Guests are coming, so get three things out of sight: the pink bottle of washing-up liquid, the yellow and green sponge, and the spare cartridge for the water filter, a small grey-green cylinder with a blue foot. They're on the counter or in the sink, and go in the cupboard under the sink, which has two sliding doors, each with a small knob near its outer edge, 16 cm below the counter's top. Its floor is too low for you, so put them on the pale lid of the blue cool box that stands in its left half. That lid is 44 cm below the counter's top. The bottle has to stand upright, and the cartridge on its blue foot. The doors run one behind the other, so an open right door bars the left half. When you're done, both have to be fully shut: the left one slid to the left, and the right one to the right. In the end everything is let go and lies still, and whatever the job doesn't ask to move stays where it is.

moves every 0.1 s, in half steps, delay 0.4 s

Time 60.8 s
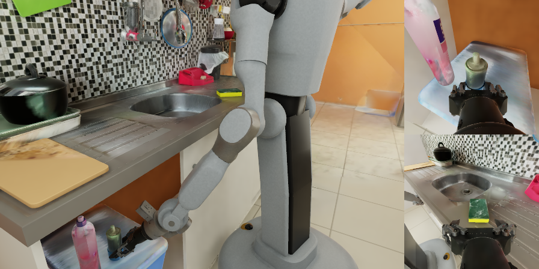C521 R552563585421558482478500597101e682467589 L420683428424564513518501598056e531558421

R460520497 L500500498500500500511
R468512496 L498500498500500500508
R476508497
R488506499500502500460
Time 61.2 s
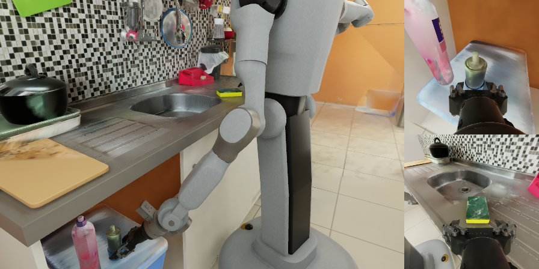C521 R545571585421558483479500598101e684486588 L421683428424564513518501598071e531558421

R494502499500502500460
R498500500500500500460
R498498498500500500460
R500498498500500500460
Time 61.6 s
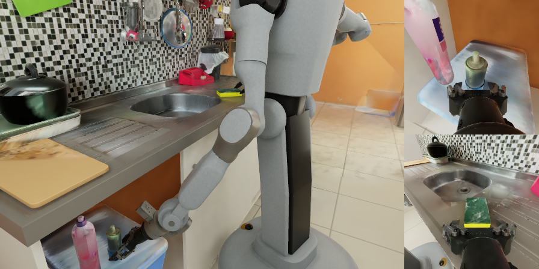C521 R540573584420558483480500598093e684498586 L421684428424564513518501598078e531558421

R500498498500500500460
R500500498500500500460
R500490498 L510490499
R500480500 L523480497
